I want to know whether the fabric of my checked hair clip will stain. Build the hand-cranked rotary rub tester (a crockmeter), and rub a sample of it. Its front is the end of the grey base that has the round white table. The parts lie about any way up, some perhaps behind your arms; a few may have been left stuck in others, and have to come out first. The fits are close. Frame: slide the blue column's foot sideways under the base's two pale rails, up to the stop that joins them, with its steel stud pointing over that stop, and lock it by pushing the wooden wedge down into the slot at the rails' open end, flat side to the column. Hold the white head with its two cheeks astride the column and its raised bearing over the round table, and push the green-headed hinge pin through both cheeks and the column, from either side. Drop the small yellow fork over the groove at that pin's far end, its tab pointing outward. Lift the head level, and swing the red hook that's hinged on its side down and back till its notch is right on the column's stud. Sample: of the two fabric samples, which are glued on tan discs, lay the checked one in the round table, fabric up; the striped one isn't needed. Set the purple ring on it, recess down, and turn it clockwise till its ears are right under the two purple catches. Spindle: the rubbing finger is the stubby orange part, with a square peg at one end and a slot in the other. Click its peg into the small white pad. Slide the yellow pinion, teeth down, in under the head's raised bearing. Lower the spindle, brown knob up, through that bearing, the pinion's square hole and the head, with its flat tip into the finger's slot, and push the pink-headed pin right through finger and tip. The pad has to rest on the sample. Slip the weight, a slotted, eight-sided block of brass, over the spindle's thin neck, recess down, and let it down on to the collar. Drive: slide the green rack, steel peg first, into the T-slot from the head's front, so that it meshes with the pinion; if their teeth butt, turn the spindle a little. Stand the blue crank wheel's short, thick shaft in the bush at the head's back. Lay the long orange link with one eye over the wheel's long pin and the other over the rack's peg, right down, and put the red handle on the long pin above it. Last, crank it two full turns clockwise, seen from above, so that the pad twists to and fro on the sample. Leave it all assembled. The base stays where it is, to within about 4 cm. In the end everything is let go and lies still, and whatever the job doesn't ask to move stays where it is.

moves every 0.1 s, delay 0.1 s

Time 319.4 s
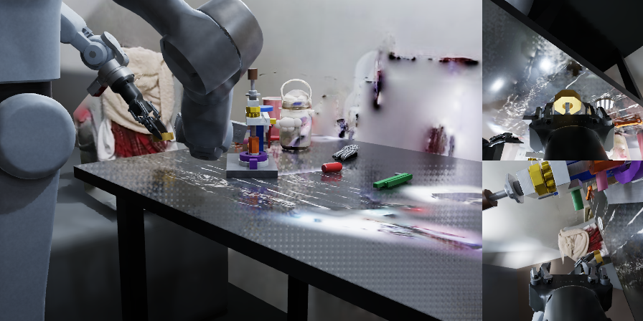C512 R466535578480491598470595503068e484498422 L446559604564573474523515596054e328445619

R507505502 L515483490486493490490
R503500500 L516483490486493489490
R503500500 L516483490485493489490
R503500500 L516484489484494490490
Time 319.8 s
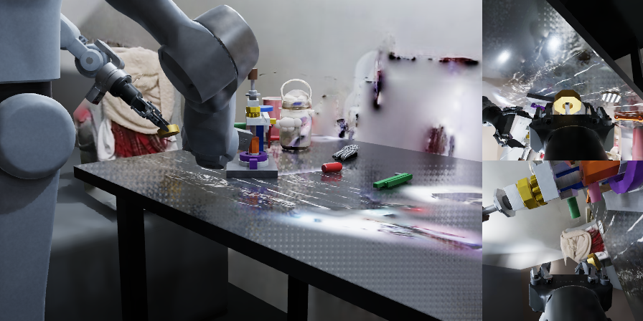C512 R468536578481491598470595503068e483501425 L451553600576556468515533593054e328447619

R502500500 L517483490485494490490
R502499500 L517482490485495489490e504514500
R502499500 L515482489484496489490e505516500
R502499500 L515483491483496490490
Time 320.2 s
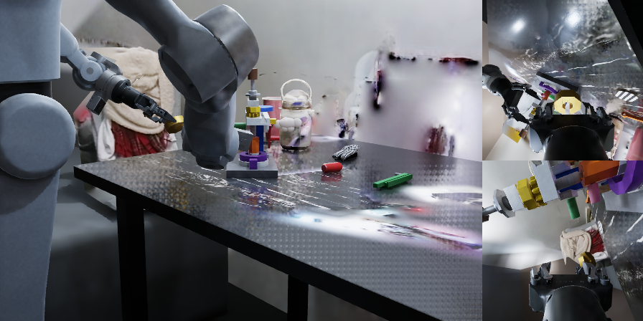C512 R468536578481491598470595503068e483501425 L456548597584540463514549586054e330451619

R502499500 L516483491484496490490
L516482491484497490490
L515482490483498490490
L510488495490499494490
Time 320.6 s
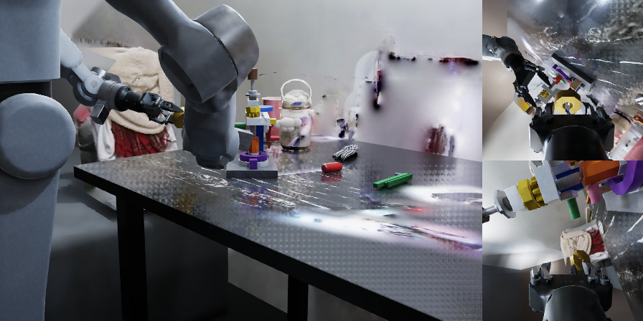C512 R468536578481491598470595503068e483501425 L462542592590516461518570569054e335458620

L509490496492500495490
L511486495490500493490
L511487493490500493490
L506491497494499496490
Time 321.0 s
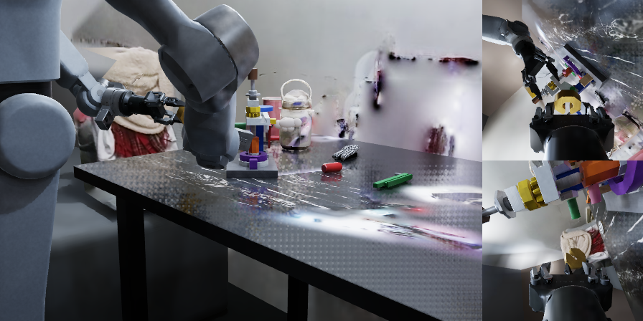C512 R468536578481491598470595503068e483501425 L465539590591505459523577560054e339463619

L506492498495500497490
L507490496494500496490
L508489495494500495490
L506490496494500495490
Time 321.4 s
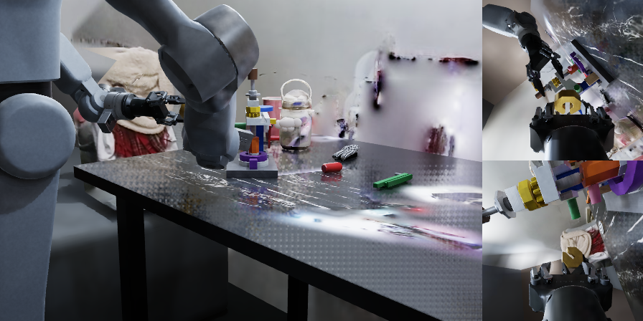C512 R468536578481491598470595503068e483501425 L466538589591498460525580554054e342466619

L507490497494500495490
L506491497495500496490
L504493498497500498490
L502494499
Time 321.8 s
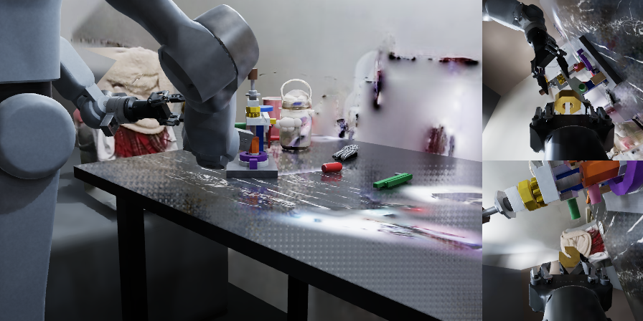C512 R468536578481491598470595503068e483501425 L468536588591493460528583549054e344469618

L502494500
L502494500
L502494500
L502494500
L503494500
L502495499
L501496499
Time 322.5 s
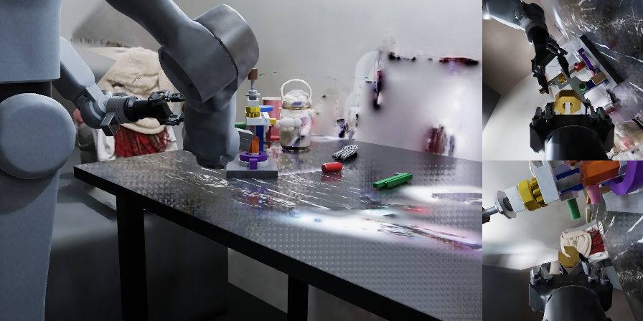C512 R468536578481491598470595503068e483501425 L468536588591492460528583548054e344469618

L501496499
L501496499
L501497499
hold
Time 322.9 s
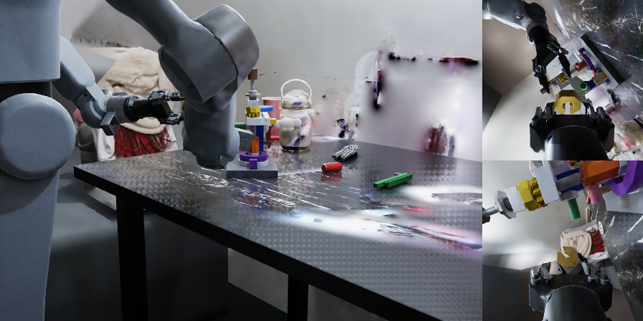C512 R468536578481491598470595503068e483501425 L468535588591492460529583548054e344469618

hold
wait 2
R497500510
R494500518
R493499519500500499500
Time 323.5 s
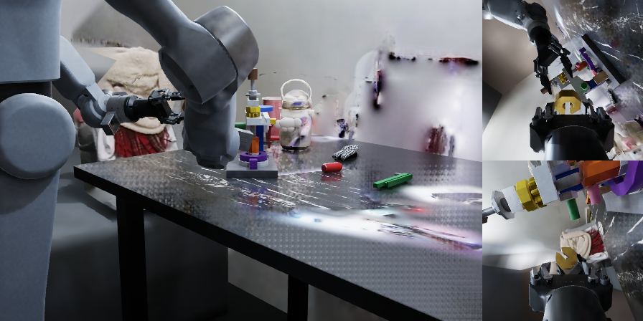C512 R467536582481491598470595503068e483501427 L468535588591492460529583548054e344469618

R496500515
R497500513
R496499512
R497499510
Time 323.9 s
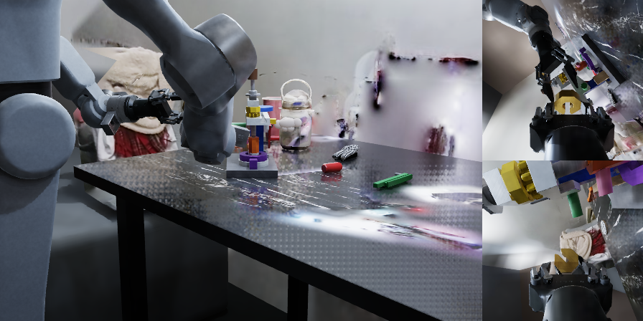C512 R466536587481491598470595503068e483503431 L468535588591492460529583548054e344469618

R498500508
R498500507
R498500507
R498500508
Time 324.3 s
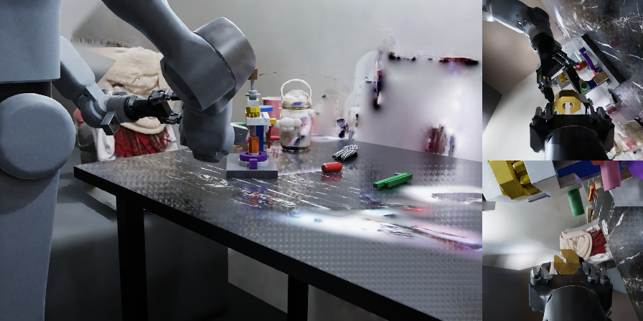C512 R465535589481491598470595503068e482504434 L468535588591492460529583548054e344469618

R499500507
R499500504500500500460
R500500501500500500460
R499500500500500500460
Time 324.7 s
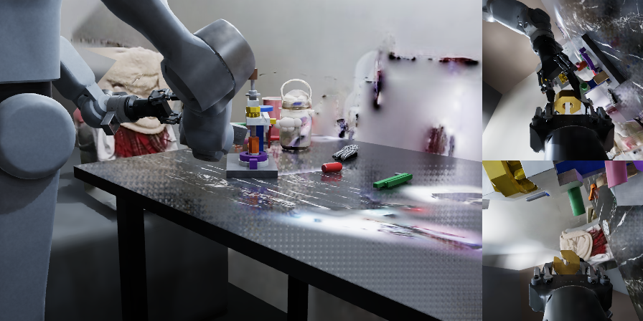C512 R465535591481491598470595503054e482505435 L468535588591492460529583548054e344469618

R499500500500500500460
R499500501500500500460
R499500501500500500460
hold
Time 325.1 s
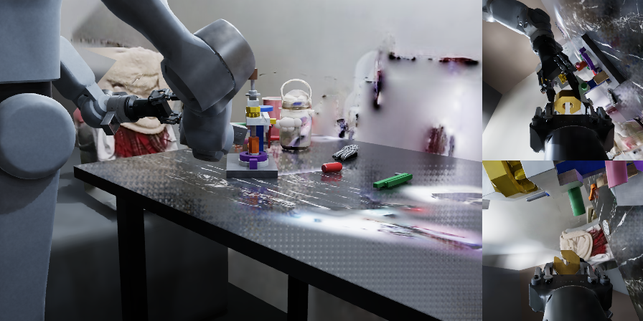C512 R465535591481491598470595503054e482505435 L468535588591492460529583548054e344469618

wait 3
L500500500500501500514
L500500500500501500513
L500500500500500500511
L499504500
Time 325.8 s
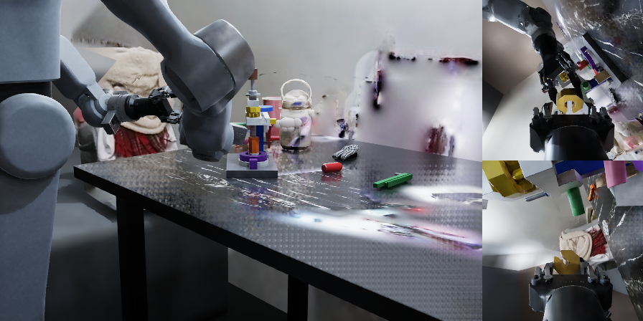C512 R465536591481491598470596503054e482505435 L469534588591491460530583548065e344468619

L499505499
L498505499
L498505499
L490506503
L484507506
L482508507
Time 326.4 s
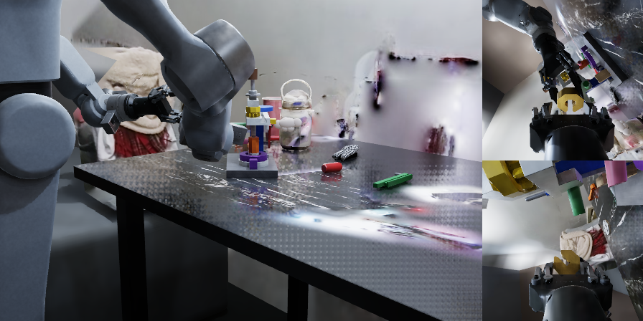C512 R465536591481491598470595503054e482505435 L466533589591490460530582548066e343468618

L488508503
L489508502
L489508502
L488509503
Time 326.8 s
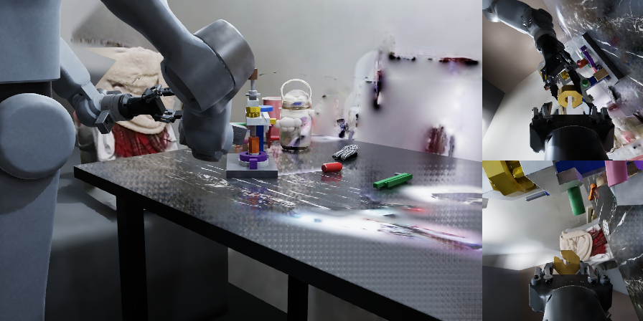C512 R465536591481491598470595503054e482505435 L463533591591490460530582548066e340467618

L489508502
L489508502
L489508502
L490508501
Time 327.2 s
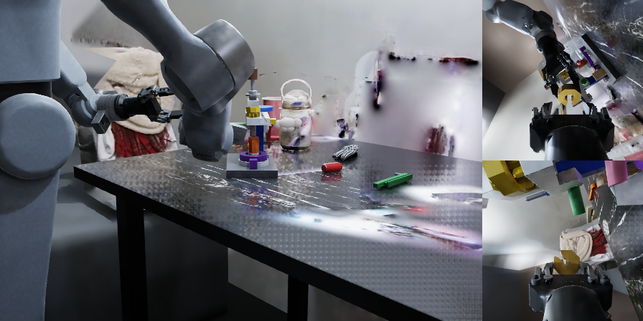C512 R465536591481491598470595503054e482505435 L460534592591490460530582548066e339467618

L493508501
L495508499
L496508499
L496507498
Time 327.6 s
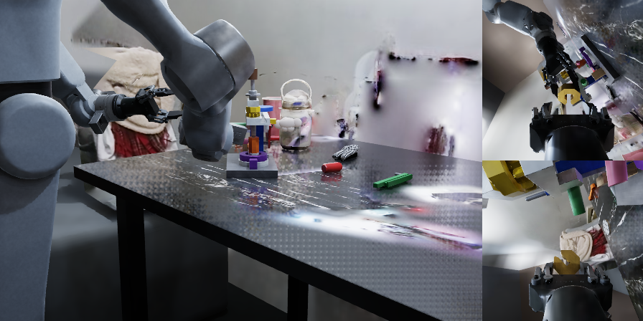C512 R465535591481491598470595503054e482505435 L459534593591490460530582548066e338466618

L496507498
L496507498
L496507498
L496507498
L498505499
L499503500
hold
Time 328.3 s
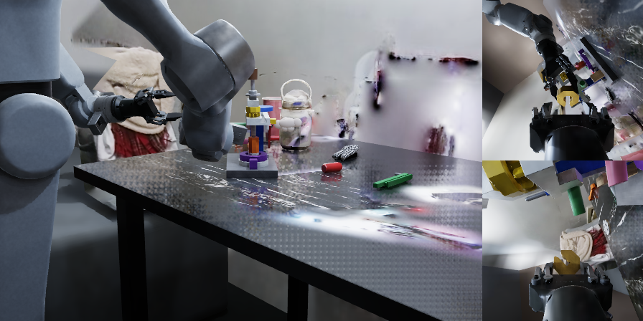C512 R465535591481491598470595503054e482505435 L458535592591491460529583548066e338466618

hold
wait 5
R504494487497502495490 L505493502502502502500
R509487474494503490490 L510485504503504504500
R508483471495503489490 L512478506503503502500
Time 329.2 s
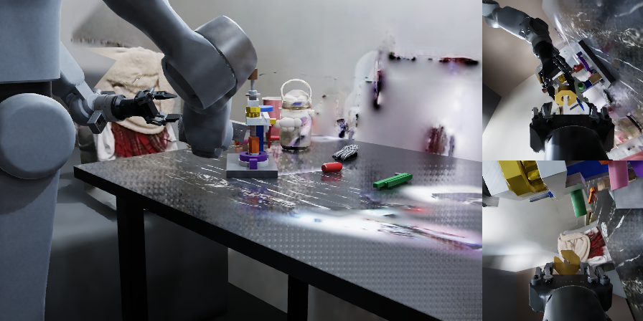C512 R467535588483496598475597500054e483503432 L459535593591495458527583549066e338465619

R506482476495502489490 L518478501503504503500
R505483477494501489490 L525476498503505504500
R508483478495502489490 L529471499503505503500
R508484480495502489490e503481475 L529473498503505504500
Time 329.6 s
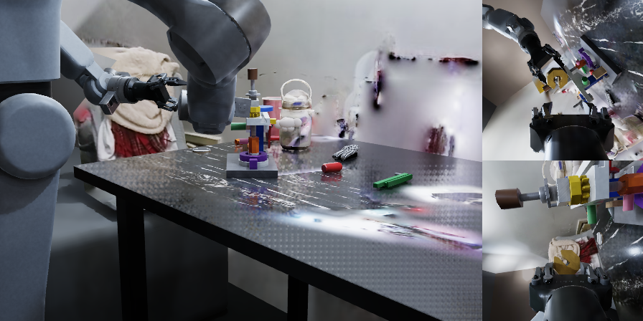C512 R471529576488509599492599491054e487492417 L468526594587504452525582551066e339458620

R507486480494501488490 L530473498503505504500
R508486481494501489490 L529472497503505503500
R508487482494501489490 L528472498504505503500
R509486483494500488490 L529473499504506504500
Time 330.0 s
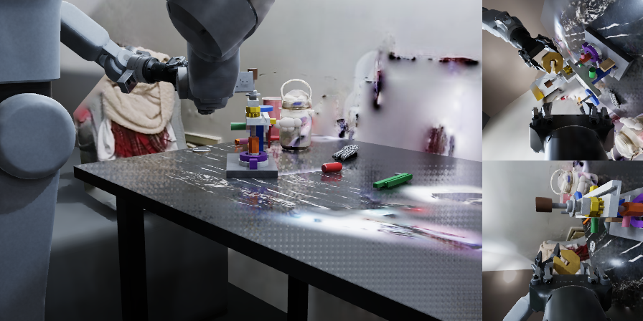C512 R474526569491519598506598482054e488484410 L478519594584512447522582553066e342454622

R509487483494500488490 L530472499504506504500
R510487485494500488490 L529473501504505504500e517496503
R509489485494500489490 L529474501504504504500e519496502
R510488486494500489490 L529473502503504503500
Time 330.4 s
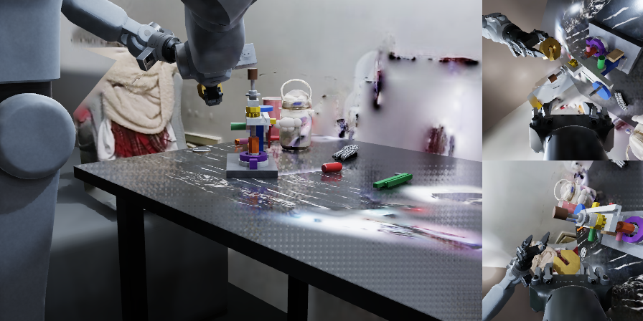C512 R478523562495530595522593472054e490476404 L489509593578521441520581556066e349451623

R512489484492499487490 L518482501502503501500
R514487483490498484490 L507491503
R516487484489498483490
R515487486489498484490e500487494
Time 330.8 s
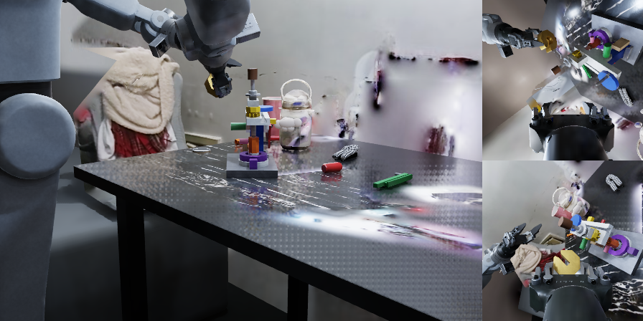C512 R483520555501544590539582459054e490468399 L495504593575524439521580557066e355449624

R515489487489497485490e501491497
R516490489489496485490
R517491491489496485490
R517492493488496485490
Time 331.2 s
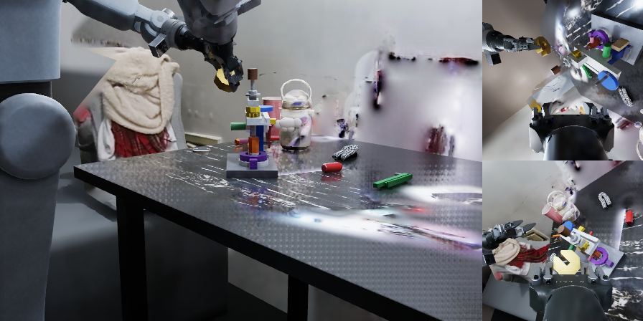C512 R489518549508558581557564449054e491464399 L495504593575524439521580557066e354449624

R517493495488495486490
R517493498488494486490
R519495499487494487490
R518496501487494487490
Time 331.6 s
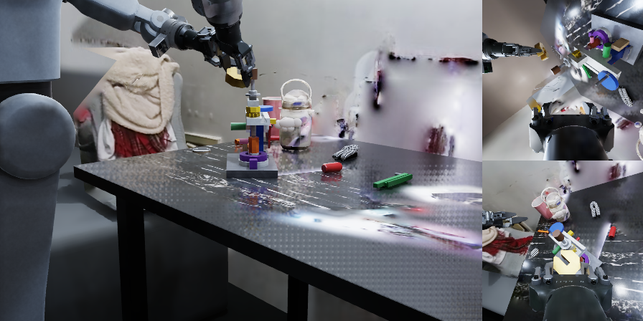C512 R496517546515573567574537444054e496463406 L495504593575524439521579557066e354449624

R519498502487494488490
R518500503487494489490
R520502507486494489490
R519504510486493490490e519485538
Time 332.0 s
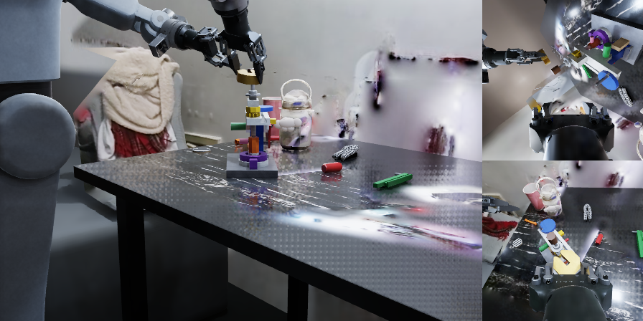C512 R502518546521582553583513446054e502462417 L495504593575524439521579557066e354449624

R513502508492496494490e514479524
R511503507496499496490
R506506507497499497490
R504506508498499498490
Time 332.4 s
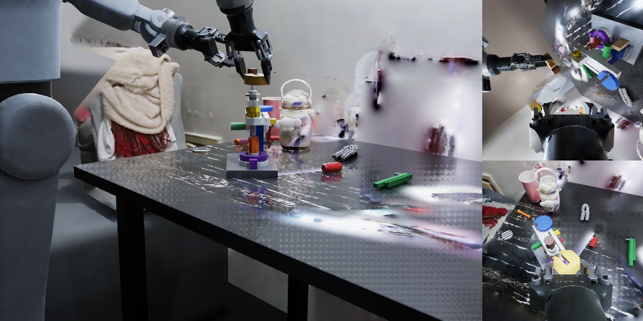C512 R504520550523585547587504450054e507457426 L495504593575524439521579557066e354449624

R504504507498500498490e506482511
R505504506e507476511
R506503505498499497490
R506504505498499497490
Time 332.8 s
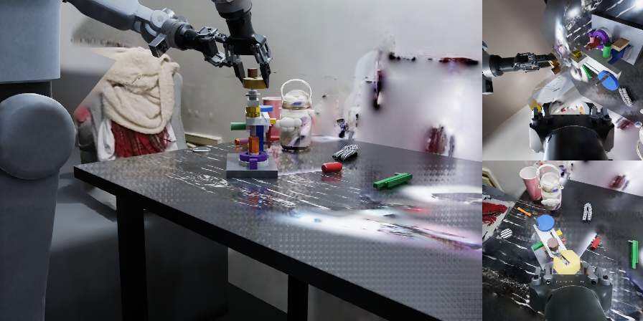C512 R504521552524586545587502451054e509454430 L495504593575524439521579557066e354449624

R504504505
R505502503e503485506
R505501500e503484503 Le502495501
R506498499 Le502495501
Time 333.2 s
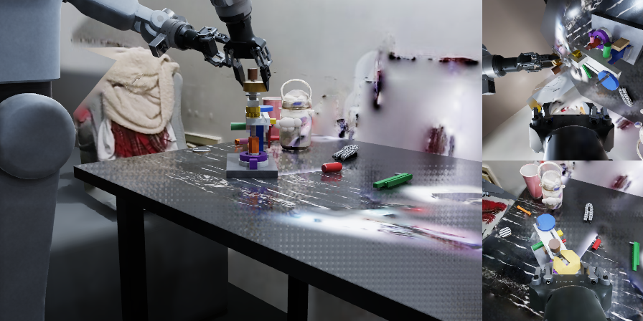C512 R504523554524586544588500452054e510451433 L495504593575524439521579557066e354449624

R504499500
R503499500
R504499500
R504499500
R504499500
R504499500
R504499500
R503499500
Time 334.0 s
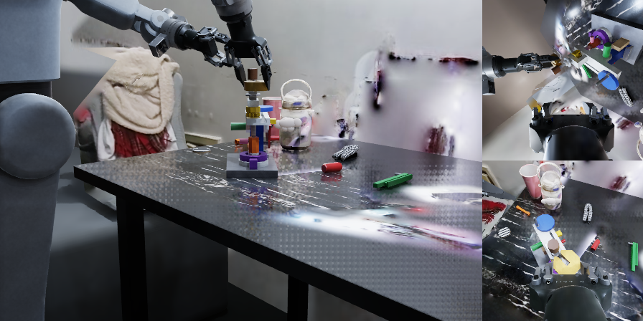C512 R505523554525586544588500452054e510450433 L495504593575524439521579557066e355448624

R502500500
hold
hold
R500501503499500500505
R499501506
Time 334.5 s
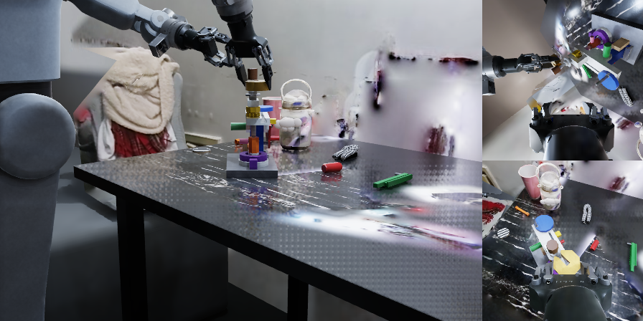C512 R506523554525586544587499451054e510449434 L495504593575524439521579557066e355448624

R498501505
R498500504e503482508
R499500504e503477509
R501499504
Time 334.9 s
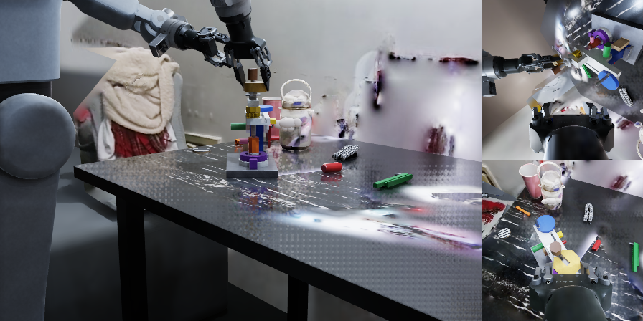C512 R505523556525586544587500451054e511447437 L495504593575524439521579557066e355448624

R500500503
R498500505
R498500507e502485512
R499500505e501481510
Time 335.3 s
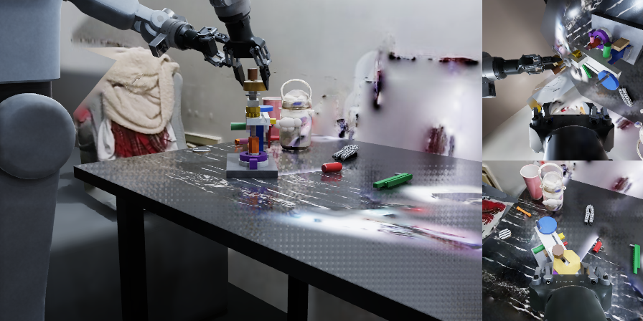C512 R504523558525587544587499451054e511443439 L495504593575524439521579557066e355448624

R500499504
R500500505
R499500506
R499500506e500488511
